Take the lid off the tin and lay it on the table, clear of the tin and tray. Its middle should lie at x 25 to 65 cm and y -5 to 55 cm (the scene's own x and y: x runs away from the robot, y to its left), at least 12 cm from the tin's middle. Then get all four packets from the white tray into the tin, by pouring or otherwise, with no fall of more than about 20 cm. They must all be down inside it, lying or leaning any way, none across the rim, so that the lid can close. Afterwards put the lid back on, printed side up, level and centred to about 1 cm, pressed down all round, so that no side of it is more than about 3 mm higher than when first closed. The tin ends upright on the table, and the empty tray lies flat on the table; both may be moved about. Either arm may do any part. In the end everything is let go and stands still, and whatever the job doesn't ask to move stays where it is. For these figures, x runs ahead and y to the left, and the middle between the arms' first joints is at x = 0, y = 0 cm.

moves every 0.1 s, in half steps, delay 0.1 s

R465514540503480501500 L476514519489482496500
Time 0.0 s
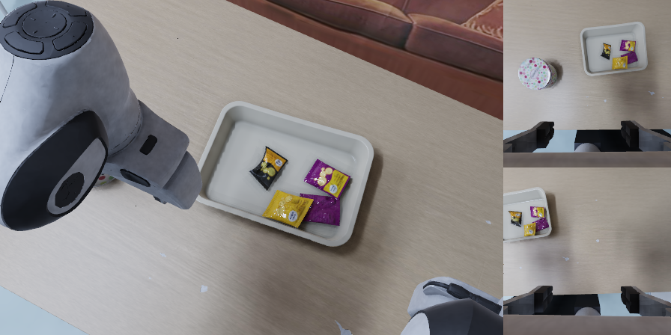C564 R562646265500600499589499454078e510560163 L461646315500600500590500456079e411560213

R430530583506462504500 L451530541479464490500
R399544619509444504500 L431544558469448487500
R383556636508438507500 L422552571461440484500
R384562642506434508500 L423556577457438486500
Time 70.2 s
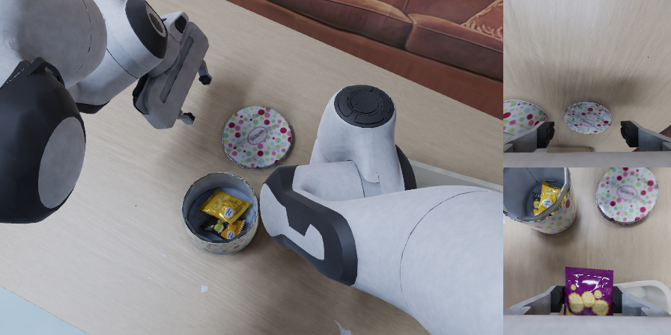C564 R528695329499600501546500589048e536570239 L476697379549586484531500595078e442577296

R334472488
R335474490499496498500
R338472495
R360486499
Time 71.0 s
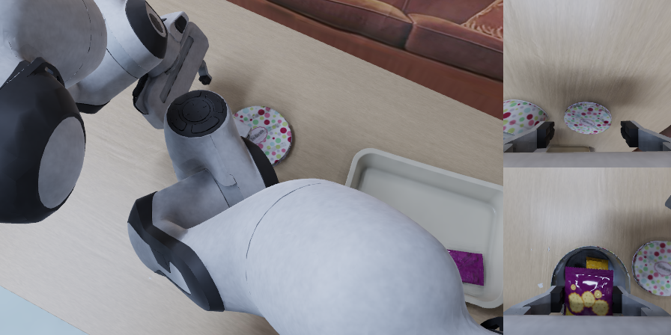C564 R482694327499600503544498590048e522571243 L476697379549586484531500595078e442577296

R506560512
R504540512497500499514
R499520512498500501509
R496502511
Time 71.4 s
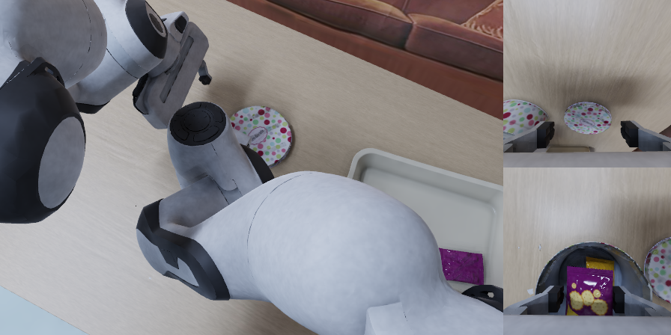C564 R483702328500600501544500590056e522575248 L476697379549586484531500595078e442577296

R496494511
R496492511
R497492508
R496494506
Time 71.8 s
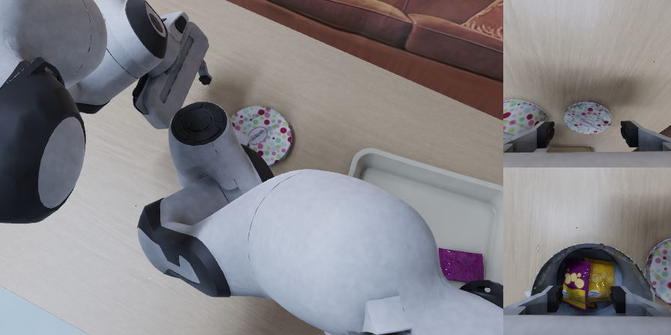C564 R483703328499600501544500590054e522576249 L476697379549586484531500595078e442577296

R498494505
R498494505
R498494505
R498494505
R498494505
R498494505
R499496503
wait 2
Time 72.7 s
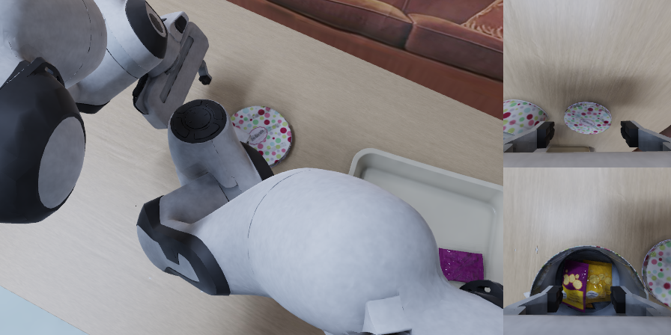C564 R482702329499600501544499590054e522576248 L476697379549586484531500595078e442577296

hold
R499456498
R499414498
R530410489
R563420479
R614452464497494499515
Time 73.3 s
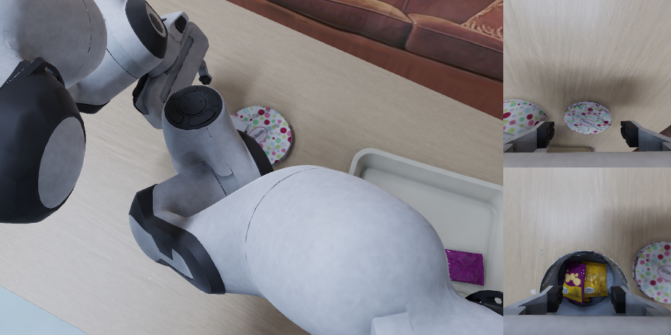C564 R483695331500600502545498589054e523573246 L476697379549586484531500595078e442577296

R649480449496490500515
R669496439496488500507
R672500437496486502500
R669498439500484504500
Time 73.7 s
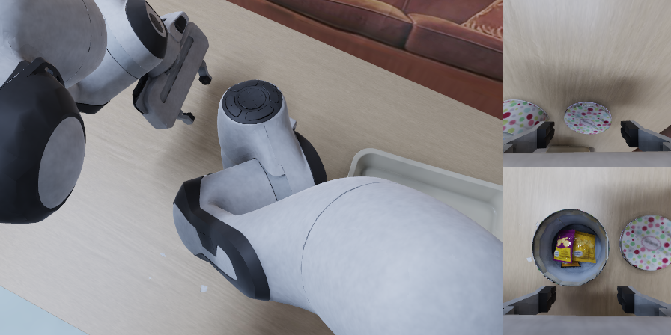C564 R504692328501600500542500591070e528569240 L476697379549586484531500595078e442577296

R662496440502484504500
R661496441504484503500
R659496442504484503500
R660496443504486503500
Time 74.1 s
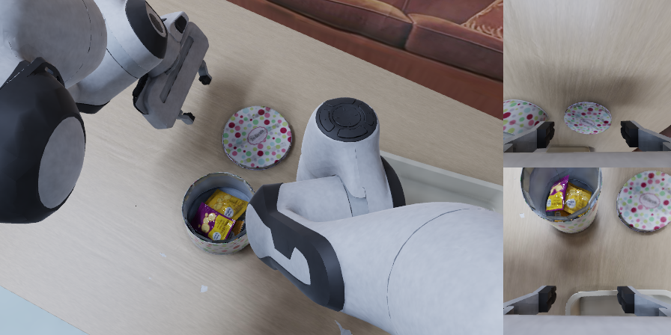C564 R530694322501600499536501593070e536567235 L476697379549586484531500595078e442577296

R658496444504486503500
R659498446504486503500
R657498447504484503500
R655500448504484503500
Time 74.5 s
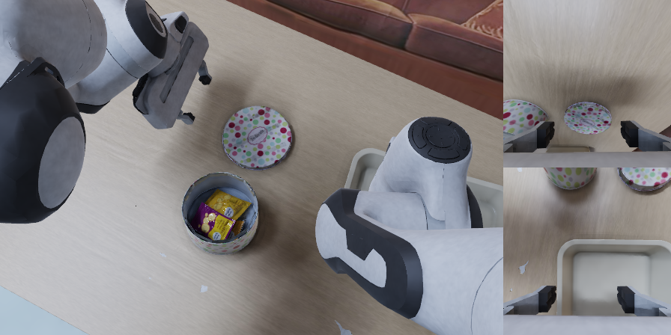C564 R555695316500600499530501595070e543566231 L476697379549586484531500595078e442577296

R653500452504484503500
R653508456504484503500
R652514463504484503500
R621542474505488504500
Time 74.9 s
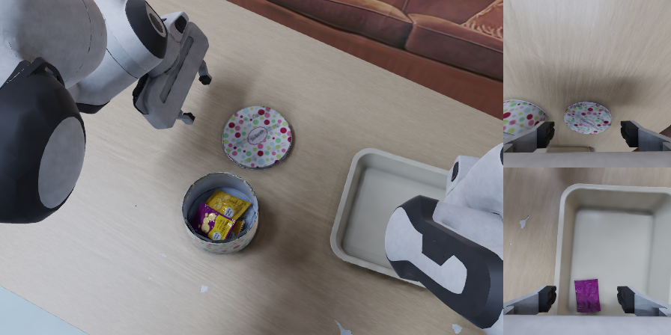C564 R580695309501600499523501597070e550566228 L476697379549586484531500595078e442577296

R591568485503490505500
R547560496503492505500
R520544503504494503500
R508520507503494501500
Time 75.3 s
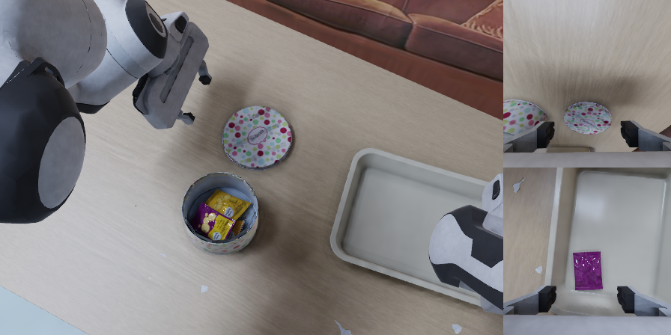C564 R594702305499600499521501598070e557570230 L476697379549586484531500595078e442577296

R505504506504494500500
R506498504504494498500
R505498502
hold
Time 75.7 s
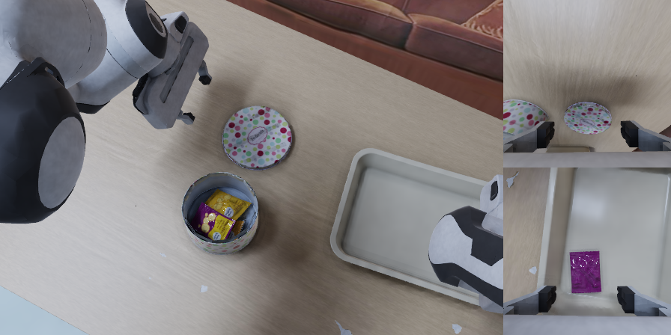C564 R594704306499600499520501598070e558572231 L476697379549586484531500595078e442577296

hold
hold
hold
R503500496
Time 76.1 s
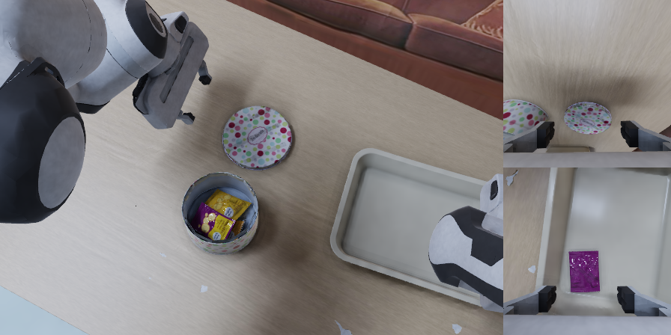C564 R594703307500600500519500598070e558572231 L476697379549586484531500595078e442577296

R502500495
R502502495
R502502495
R498518510501500502508
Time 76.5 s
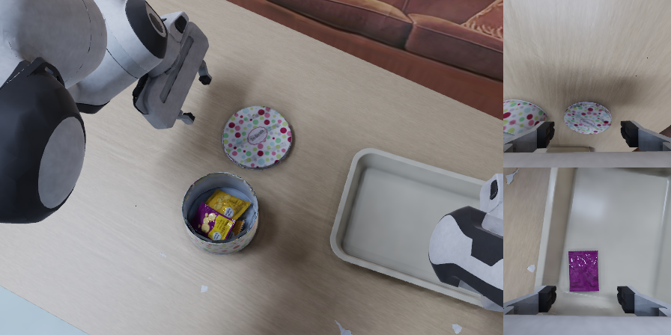C564 R595703307500600500518500598070e559572231 L476697379549586484531500595078e442577296

R496536527501498502508
R493550544498498501505
R491560558498496501500
R493562548
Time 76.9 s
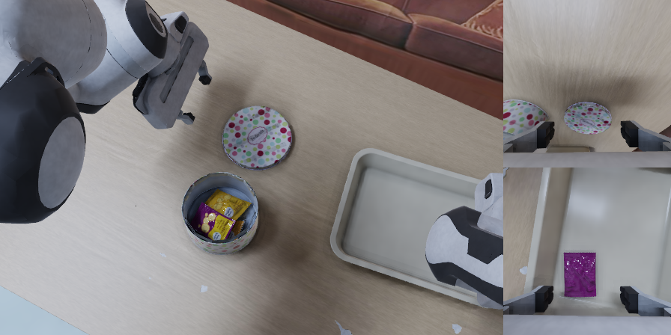C564 R594707309499600501516500599077e560575234 L476697379549586484531500595078e442577296

R499560534
R503550519
R505540511499506498500
R505532509499506498500
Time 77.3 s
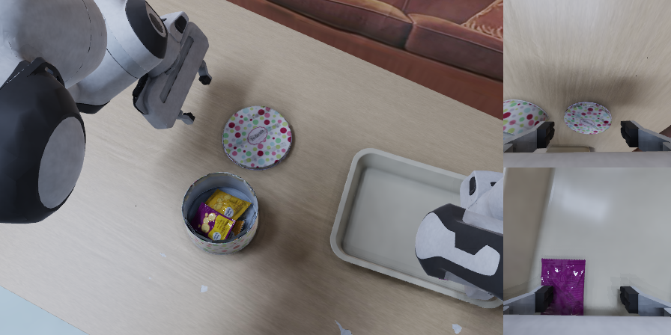C564 R593715313499600500513500599077e563580239 L476697379549586484531500595078e442577296

R505528509501506497500
R503524510501506497500
R502524508500506500500
R500524518500506500500
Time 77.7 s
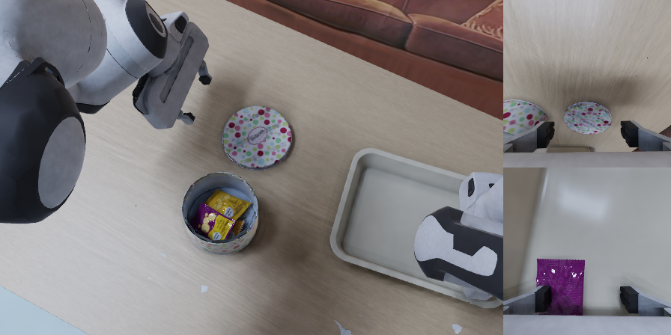C564 R593717314499600500513500599077e564582240 L476697379549586484531500595078e442577296

R503524528500506500500
R502492526500506500500
R499464521498506501500
R494450496498506501500
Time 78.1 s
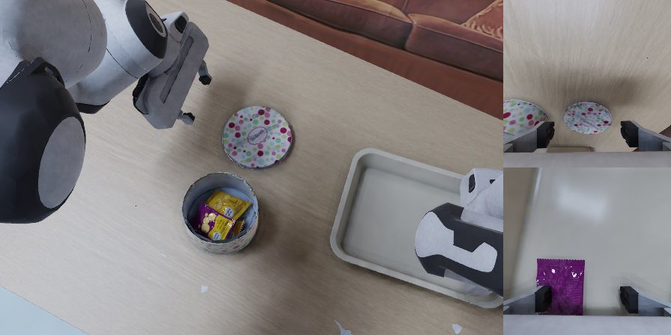C564 R594717316500600502513498599077e564582241 L476697379549586484531500595078e442577296

R489440474496506502500
R485432454495508503500
R482430438495508503500
R481442445495506503500
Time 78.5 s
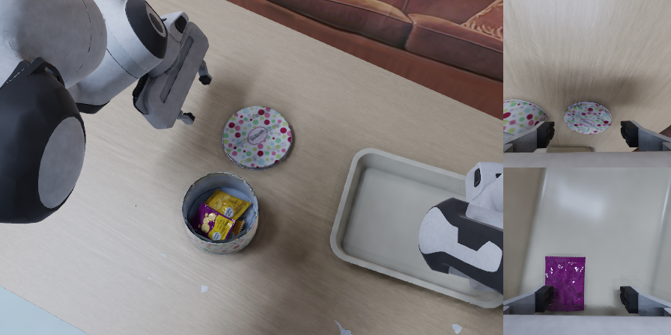C564 R595711316501600503513497599077e562580239 L476697379549586484531500595078e442577296

R480458456496506505500
R481472467494504505500
R483482475494504505500
R486486480494504505500
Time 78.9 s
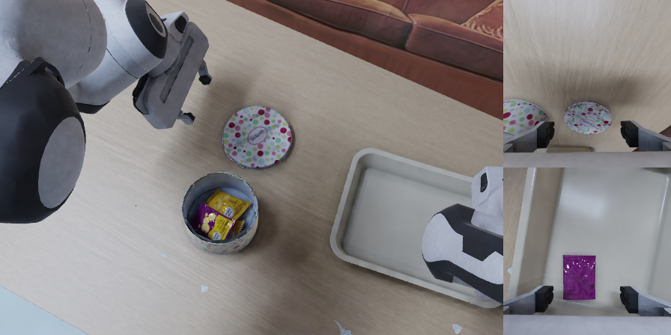C564 R594707312502600502514497599077e560575235 L476697379549586484531500595078e442577296

R486486482496504505500
R487484484496504505500
R487484484496504505500
R487484484496504505500
R487484484496504505500
R487484484496504505500
R491484487497504504500
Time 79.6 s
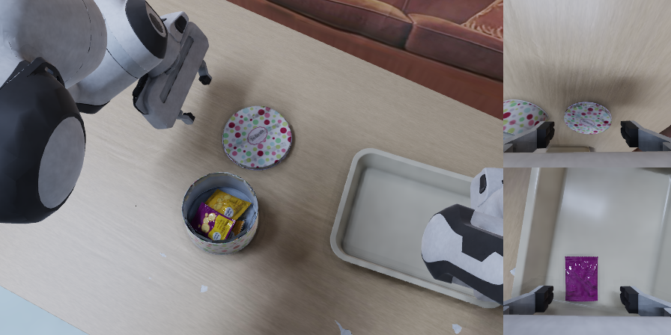C564 R593707311501600501515499599077e560575234 L476697379549586484531500595078e442577296

R493488490
R497492495
R498498496
hold
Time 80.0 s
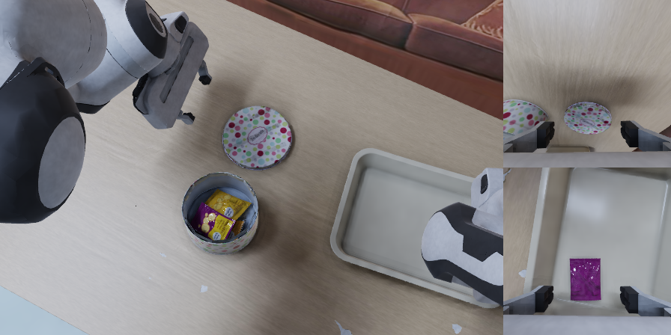C564 R592705310500600501516499599077e559573233 L476697379549586484531500595078e442577296

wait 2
R505524502498496501500
R508542503498494501500
R512552505500494500500
R513560507
R515560512
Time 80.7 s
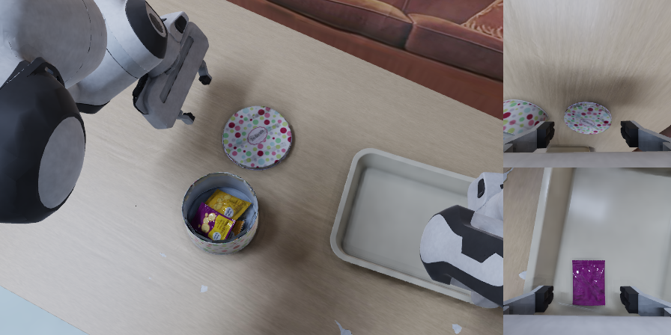C564 R592708308498600499515501599077e560574234 L476697379549586484531500595078e442577296

R517556516504496498500
R516550519504496495500
R515544521504496495500
R515542521504496495500
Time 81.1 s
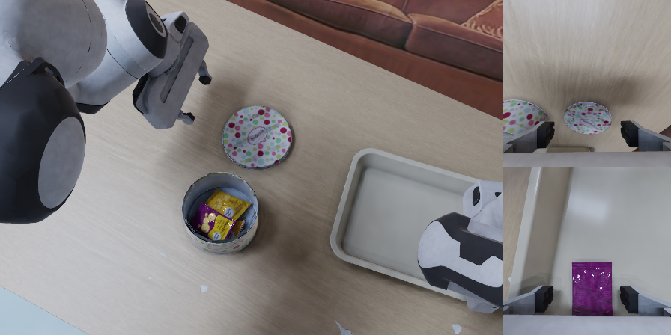C564 R592713308497600498515502599077e562577236 L476697379549586484531500595078e442577296

R514540520504498495500
R514540520504498494500
R514538518504498494500
R513532520504498494500
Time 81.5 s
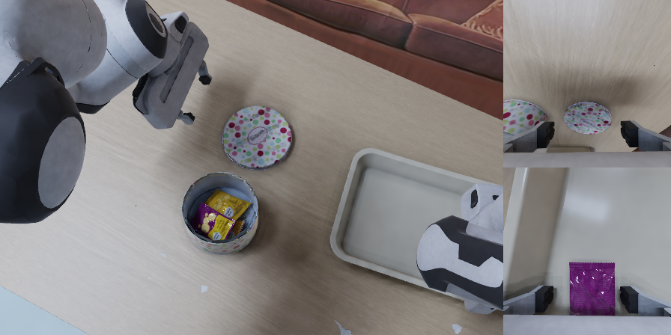C564 R592716307497600498515502599077e564579237 L476697379549586484531500595078e442577296

R511526521504498494500
R511522521504498494500
R513520520504498494500
R512520519504498494500
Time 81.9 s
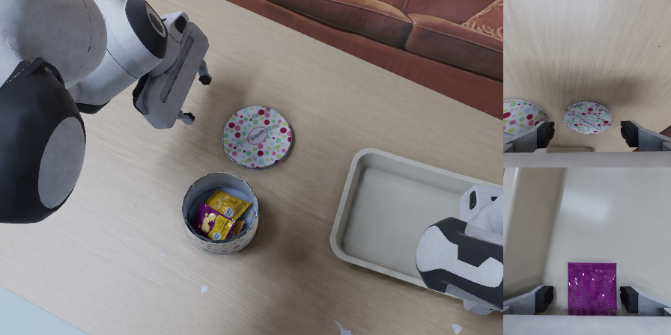C564 R592717308497600498514502599077e564580238 L476697379549586484531500595078e442577296

R512520519504498494500
R512522519504498494500
R512522519504498494500
R512522519504498494500
R512520519504498494500
R512520519504498494500
R508520516504500495500
R506518512
R505516511
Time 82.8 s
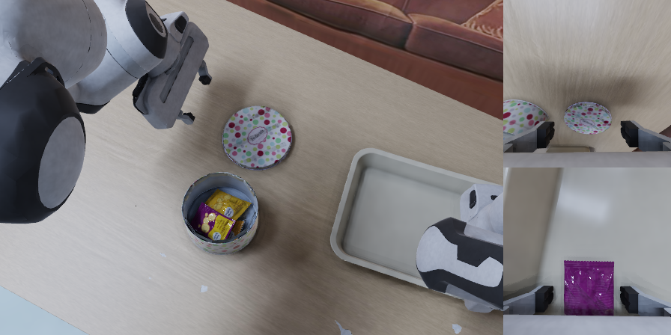C564 R593718309498600499513501599077e564581238 L476697379549586484531500595078e442577296

R505516511
R505510511
R505504511
R505504511503500496495
R505504511503500496495
R505504509501500497494
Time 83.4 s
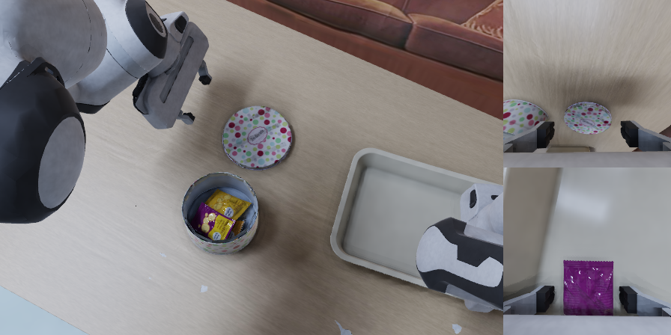C564 R593718309498600500513501599071e564581238 L476697379549586484531500595078e442577296

R505504509501500497494
R505504509501500497494
R505504509501500497494
R505504509501500497494
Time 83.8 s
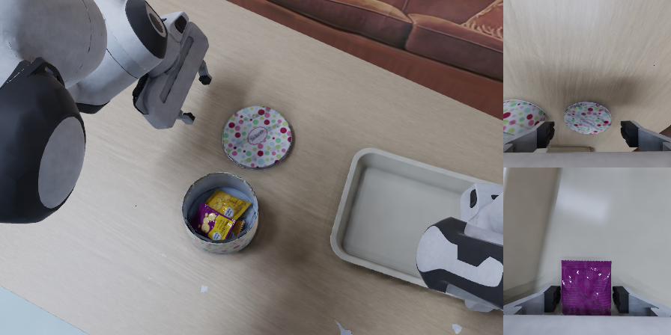C564 R593718309498600500513501599060e564581238 L476697379549586484531500595078e442577296

R504504507501500497495
R501506506501500497494
R500508504501502497495
R501508502501502497494
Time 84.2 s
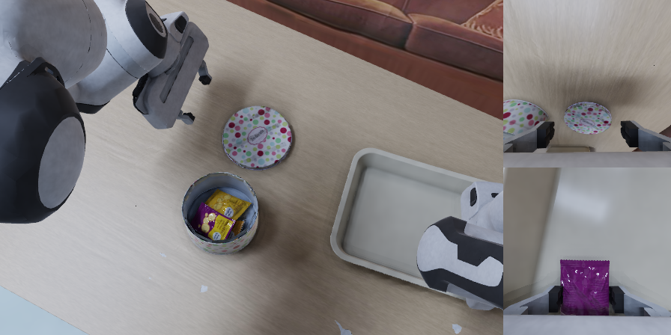C564 R593717310499600500512500599048e564581239 L476697379549586484531500595078e442577296

R501508502500502500494
R500508500500502500495
R500508500500502500494
R499510498500502500494
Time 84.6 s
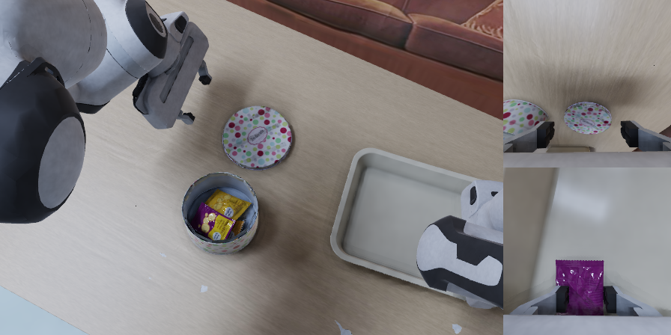C564 R594717310499600500512500599038e564581239 L476697379549586484531500595078e442577296

R499510498500502500495
R499510498500502500494
R499510498500502500494
R499510498500502500494
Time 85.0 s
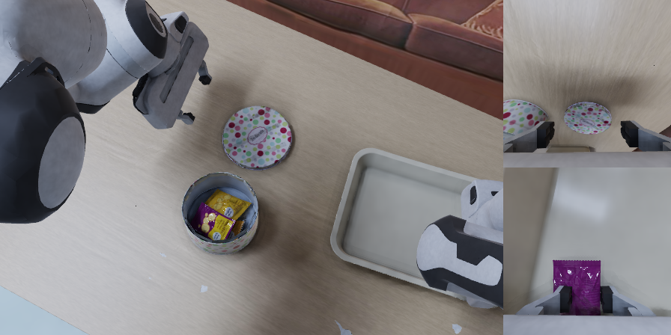C564 R594717310499600500512500599028e564581239 L476697379549586484531500595078e442577296

R498510496500502500494
R500510496500502500495
R500510496500502500494
R499510494500500500494
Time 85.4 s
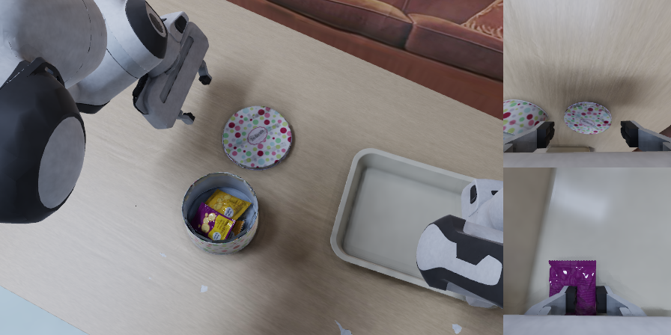C564 R594717311499600501513500599020e564581239 L476697379549586484531500595078e442577296

R499510494500500500495
R499510494498500501494
R499510494498500501494
R499510494498500501494
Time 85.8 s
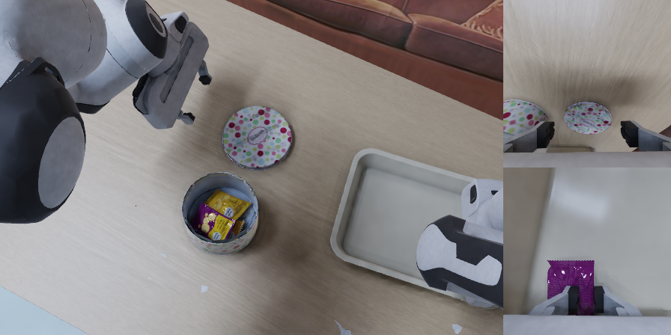C564 R594717311500600501513499599015e564581239 L476697379549586484531500595078e442577296

R499510494498500501495
R499510494498500501495
R499510494498500501495
R499510494498500501507
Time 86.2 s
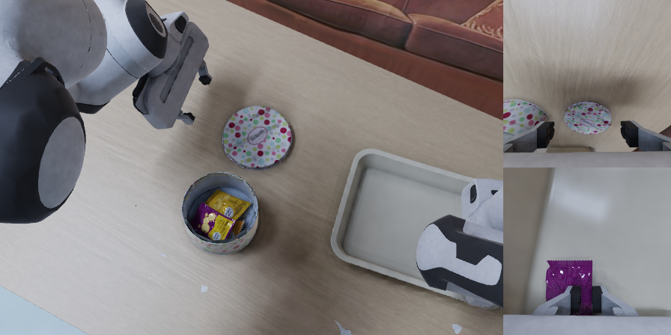C564 R594717311500600501513499599012e564581239 L476697379549586484531500595078e442577296

R499510494
R499510494
R499510494
R499510494
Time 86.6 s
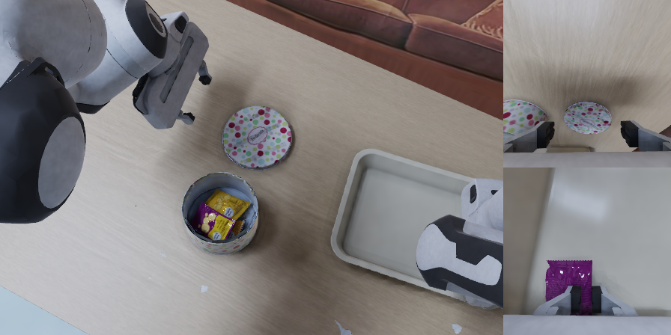C564 R594717311500600501513499599011e564581239 L476697379549586484531500595078e442577296

R499510494
R499510494
R499510494
R499510494
R498500496498500501514
R498488501498500501512
R498468496498502501540
R499450494498502501540
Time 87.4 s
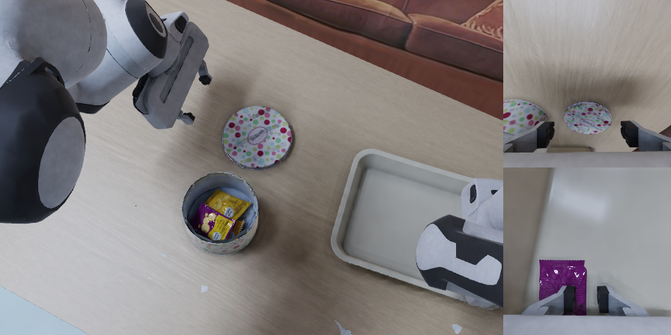C564 R594717311500600501513499599030e564581239 L476697379549586484531500595078e442577296

R496432488498502501540
R494418483498502501519
R491428482497502504506
R489444479
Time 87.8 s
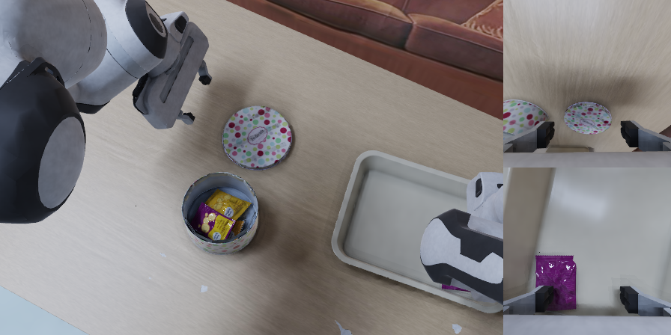C564 R595711312501600502513498599076e563578237 L476697379549586484531500595078e442577296

R487462480
R487474480
R488478481
R489478483
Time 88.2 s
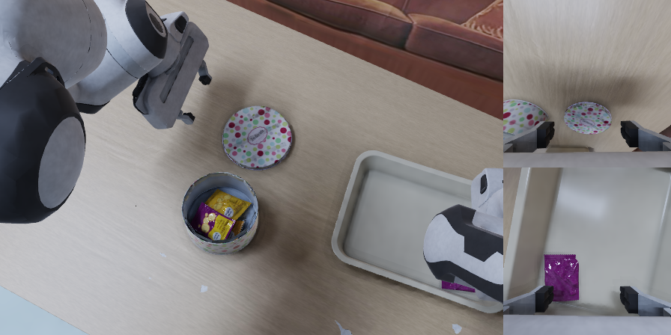C564 R595708312501600501514498599076e561576235 L476697379549586484531500595078e442577296

R489478483
R490478485
R490478485
R490476485
R490476485
R490476485
R490476485
R490476485
R493478486
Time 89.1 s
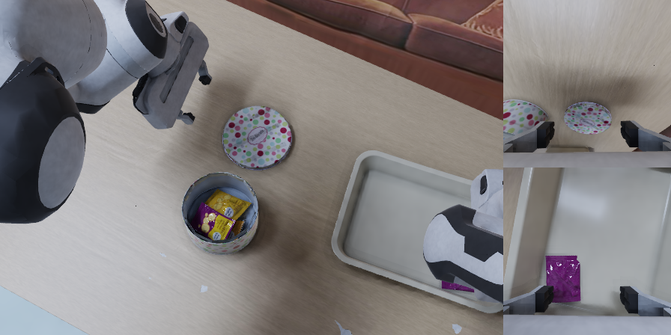C564 R594708311500600501515499599076e561576235 L476697379549586484531500595078e442577296

R495484489
R496492493
R498498496
hold
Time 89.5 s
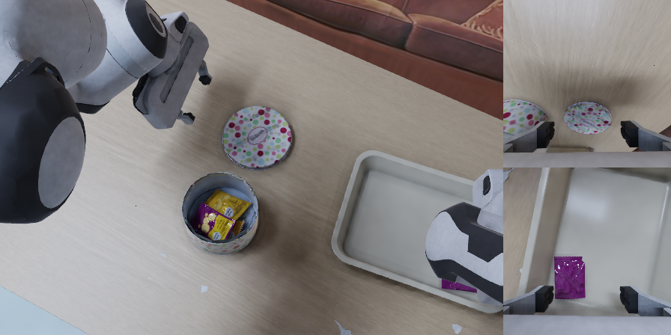C564 R593705309499600500514500599076e560574233 L476697379549586484531500595078e442577296

R501504502
R501504502
R501504502
R499504503
R500504504
R502504504
R502504504
R502504504
R502530508
R502556513
R503570514
R505576515
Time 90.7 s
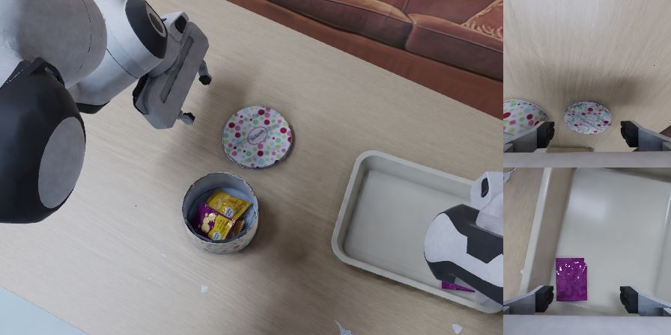C564 R592707308498600499514501599076e561574233 L476697379549586484531500595078e442577296

R510570520
R512562523504498494500
R513554525504498494500
R513550525504500494500
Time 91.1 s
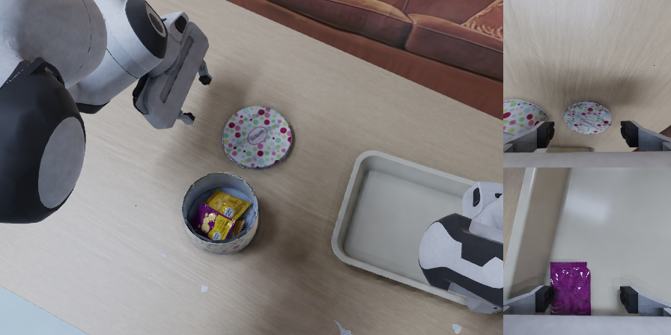C564 R592714307496600499514502599076e563578236 L476697379549586484531500595078e442577296

R514542527504500494500
R516534528504502494500
R523530536504502494500
R528526542504502494500
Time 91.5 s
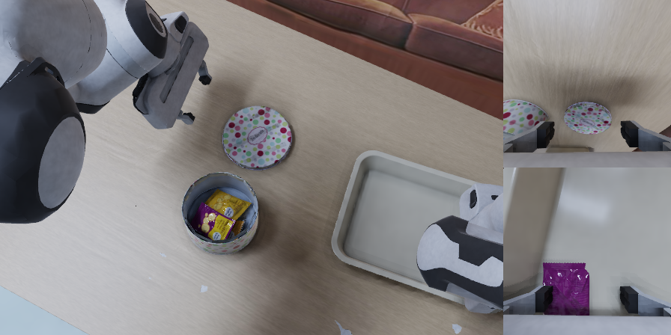C564 R592717308496600499513502599076e564580238 L476697379549586484531500595078e442577296

R534526545504500494500
R537528546502500495500
R531498538
R523470528
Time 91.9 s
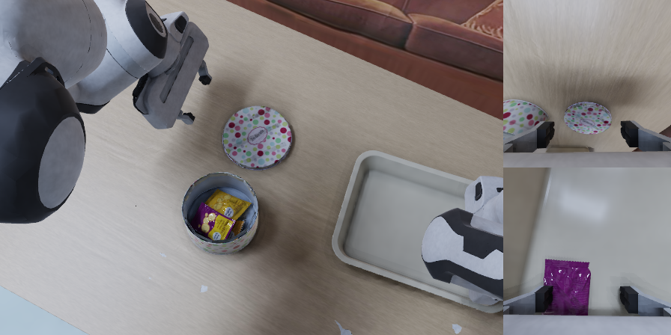C564 R595716312497600501514500599076e565581238 L476697379549586484531500595078e442577296

R513456504
R504448482
R499448462
R494450449
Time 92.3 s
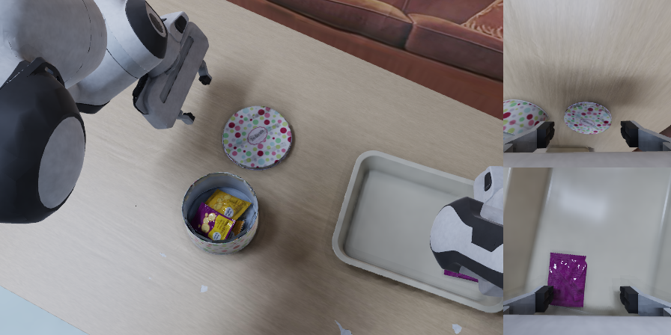C564 R597710313499600500514500599076e564579236 L476697379549586484531500595078e442577296

R493466459
R493480472
R494492488
R495500496
